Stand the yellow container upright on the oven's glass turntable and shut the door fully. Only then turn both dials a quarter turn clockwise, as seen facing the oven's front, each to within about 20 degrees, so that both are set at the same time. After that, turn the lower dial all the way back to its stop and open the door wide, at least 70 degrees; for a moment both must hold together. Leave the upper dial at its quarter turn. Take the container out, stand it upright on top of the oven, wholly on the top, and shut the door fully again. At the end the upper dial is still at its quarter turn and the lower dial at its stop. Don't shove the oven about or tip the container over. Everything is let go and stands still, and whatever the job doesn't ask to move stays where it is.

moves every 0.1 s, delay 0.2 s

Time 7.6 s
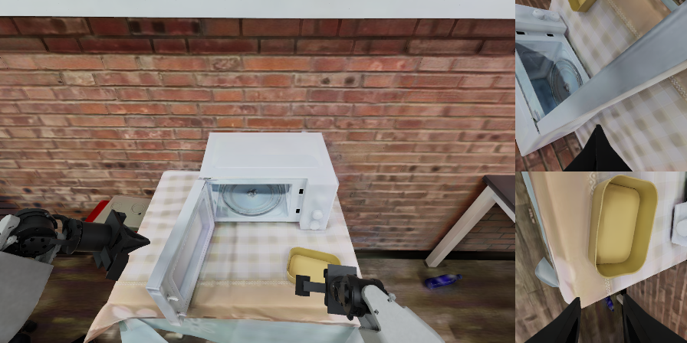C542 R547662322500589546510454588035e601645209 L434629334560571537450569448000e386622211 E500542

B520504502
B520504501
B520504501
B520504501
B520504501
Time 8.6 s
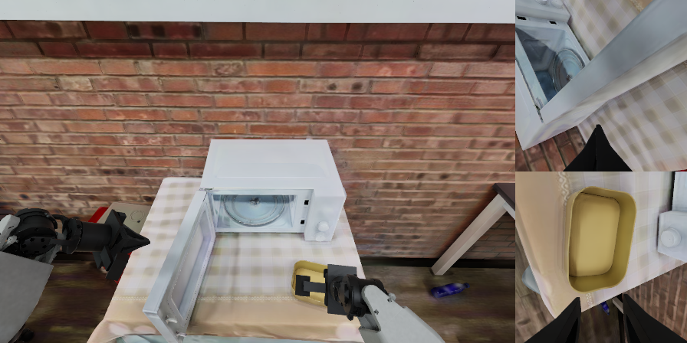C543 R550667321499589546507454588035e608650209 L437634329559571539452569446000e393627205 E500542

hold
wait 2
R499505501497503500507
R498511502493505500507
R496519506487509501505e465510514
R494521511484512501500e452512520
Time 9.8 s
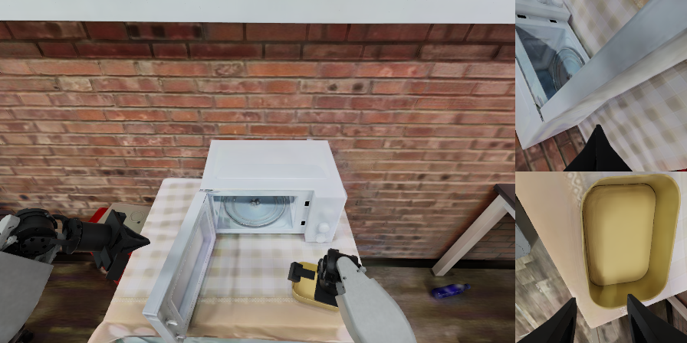C542 R546680326506598517532482593041e579653216 L435632335560571537450569448000e386625213 E500542

R498526497
R493517494
R497507497e493500496
Re496500498
hold
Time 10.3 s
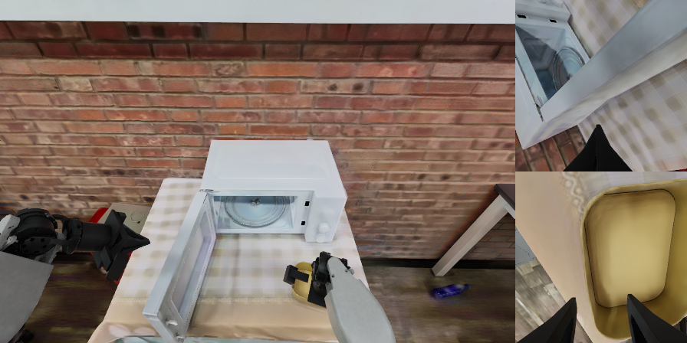C542 R544689325506599514533484593041e568654215 L435632335560571537450569448000e386625213 E500542

hold
hold
R499510498498499501500
R499519496496498502500
R499525497496498501500
R501524499e491500498
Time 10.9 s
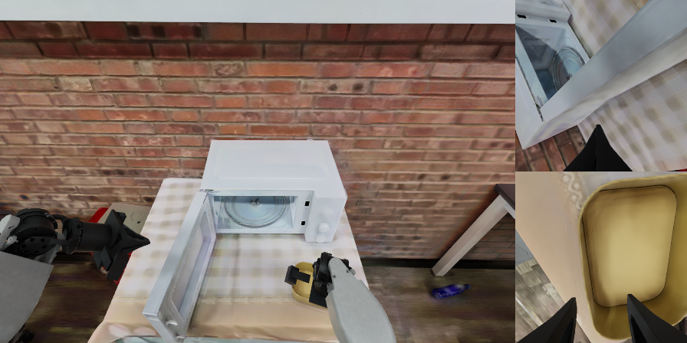C542 R545690325506599514532485594041e568654214 L435632335560571537450569448000e386625213 E500542

R501523500498500501500e490500498
R498522498
R498514497
R501506498
R501502499
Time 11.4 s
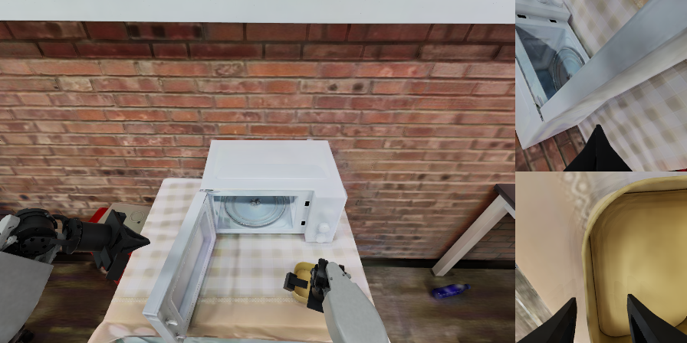C542 R545701325504599511531489594041e565654214 L435632335560571537450569448000e386625213 E500542

hold
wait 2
R500500500500500500494
R500500500500500500494
R500500500500500500488
R500500500500500500488
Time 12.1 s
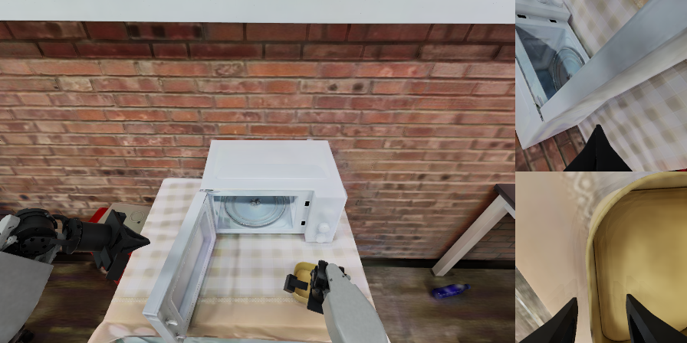C542 R545702325504599510531489594035e565654214 L435632335560571537450569448000e386625213 E500542

R500500500500500500488
R500500500500500500488
R500500500500500500489
R500500500500500500491
R500500500500500500494
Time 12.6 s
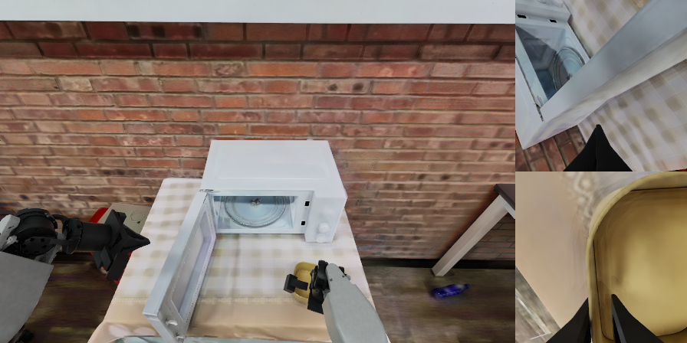C542 R545702325504599510531489594013e565654214 L435632335560571537450569448000e386625213 E500542

R500500500500500500495
hold
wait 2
R499488500500500500504
R498475501
R479471516504496499500
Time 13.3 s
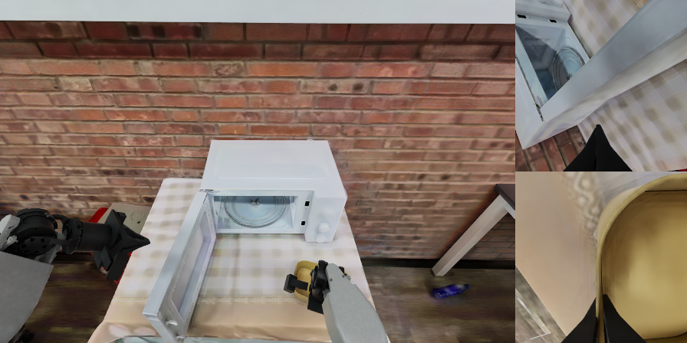C542 R545701324504600509531490594003e564654215 L435632335560571537450569448000e386625213 E500542

R461475530507493498500
R446478541509490499500
R440481545509490500500
R442484544509490499500
R443486543508490499500e485490543
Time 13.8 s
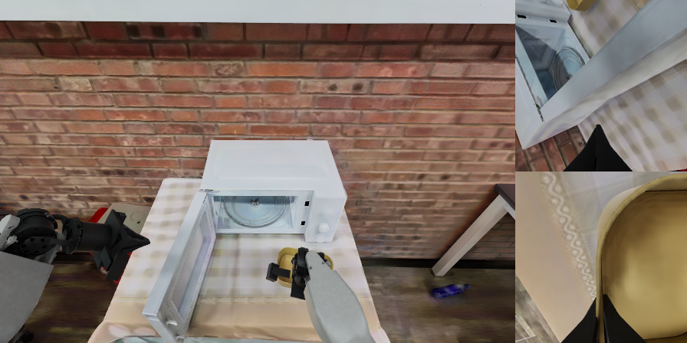C542 R530692334504598517522483596003e560653223 L435632335560571537450569448000e386625213 E500542

R444486541508490499500e489489543
R448485542508491499500
R465487535507494499500
R470490525505495499500e495490527
R482494512503497500500e503495517
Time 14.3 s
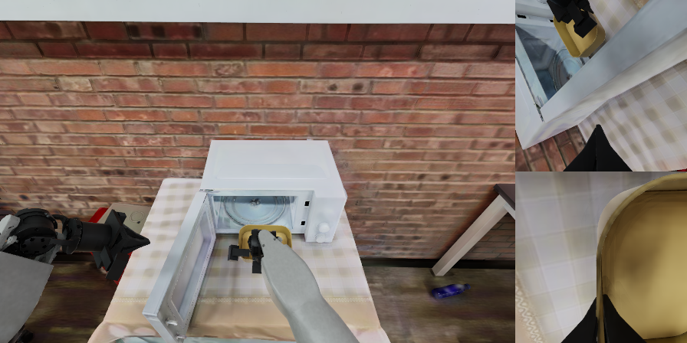C542 R503687355502595531505469595003e551648241 L435632335560571537450569448000e386625213 E500542

R495499504
R508498505
R506500502
hold
hold
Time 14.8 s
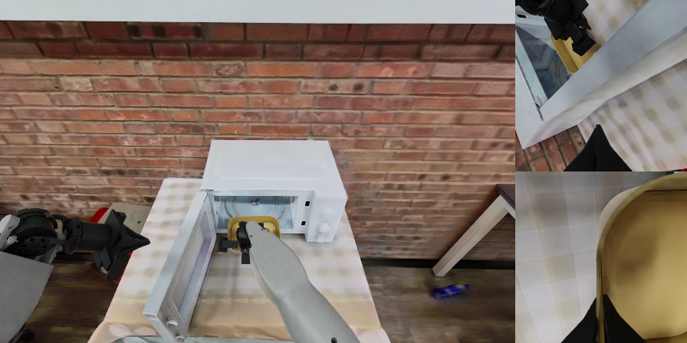C542 R497684358501594533502467594003e550646247 L435632335560571537450569448000e386625213 E500542

hold
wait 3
R500500513504500500500
R500500526507500500500
R500502540511500500500
R500499550514500500500e502490526
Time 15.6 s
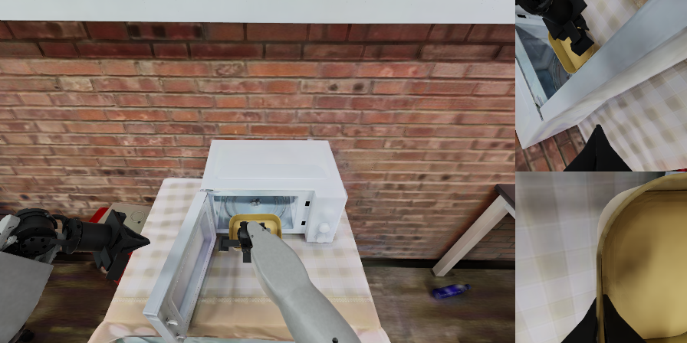C542 R498685361502593537502463593003e550645248 L435632335560571537450569448000e386625213 E500542

R499498550512500500500e503487531
R500498547509500499500
R503499542506500499500
R500502536503500500500
R495502531502500500500e496483528
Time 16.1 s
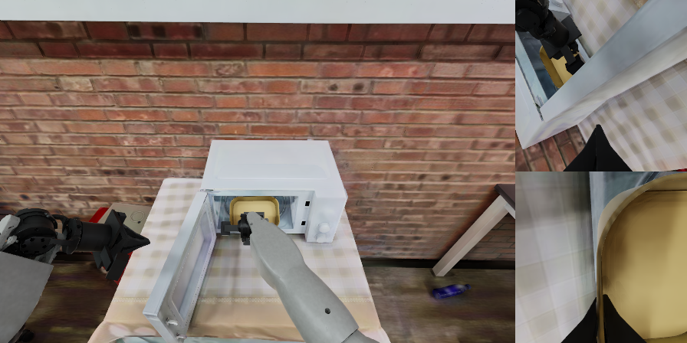C542 R499686382502584554501446584003e549641258 L435632335560571537450569448000e386625213 E500542

R493500530502500500500e497482529
R499501525
R504503521
R500508512498500501500
R499509508e501490515
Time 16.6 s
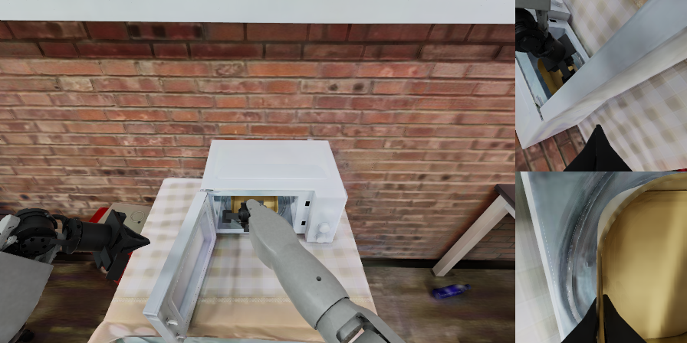C542 R498688396502582557501443582003e546634269 L435632335560571537450569448000e386625213 E500542

R496505504e504493511
R501499504
R504500502
hold
R501501500499500499533
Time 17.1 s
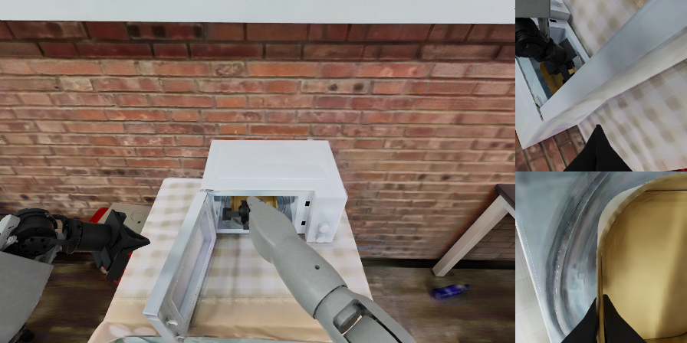C542 R497690398501583556501444583003e546631273 L435632335560571537450569448000e386625213 E500542

R501501500499500500533
R501500501500500500523
R500501499500500500505
hold
hold
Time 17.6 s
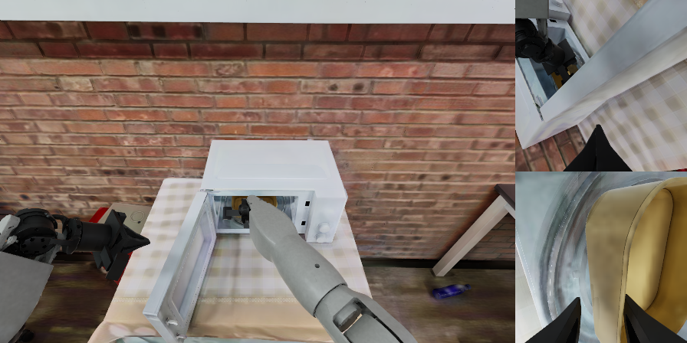C542 R497690399501583556501444583034e546631273 L435632335560571537450569448000e386625213 E500542

hold
R500496500505500500500
R500490499509500500500
R500484496515500500500
R501486492518500499500
R501492478512500499500e521520474 Le494494499
R500497467504500500500e522519475 Le492493499
